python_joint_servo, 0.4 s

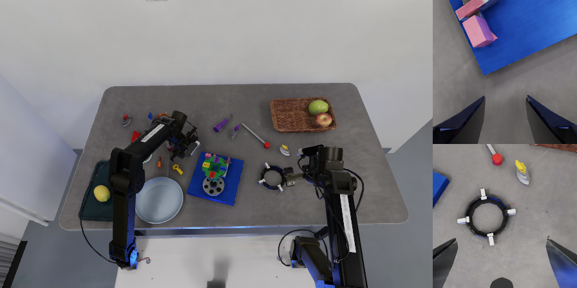R joints -7 55 61 -61 -10 -15, 247 -305 217, 55 10 -83, 18 -98 0, 84. L joints -20 125 101 -50 14 109, 437 96 53, 12 -32 -94, -73 61 -30, 38. Camera -121 -34 986, 53 2 -85, -1 -100 -3
right.servo_j([-0.127, 0.953, 1.070, -1.065, -0.168, -0.254])
right.gripper.move(0.084)
left.servo_j([-0.345, 2.180, 1.764, -0.881, 0.239, 1.908])
left.gripper.move(0.038)

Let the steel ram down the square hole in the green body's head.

right.gripper.move(0.085)
left.servo_j([-0.379, 2.105, 1.584, -0.668, -0.008, 2.076])
left.gripper.move(0.040)
